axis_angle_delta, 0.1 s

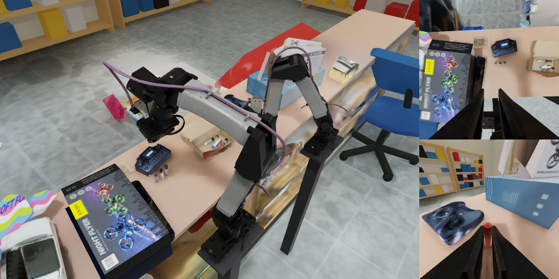R 347 -274 39, 65 -75 -11, -76 -65 -1, 12. L 273 352 294, 44 -1 -90, -2 -100 0, 23. Camera -289 714 857, 51 -55 -66, -73 -68 0

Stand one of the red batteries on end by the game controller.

right position: 0.1 0.0 0.0; rotation: 0.19 0.80 0.57 2.1; gripper: 0.0
left position: 0.0 0.0 0.0; rotation: 0.07 -1.00 0.05 0.1; gripper: 2.3
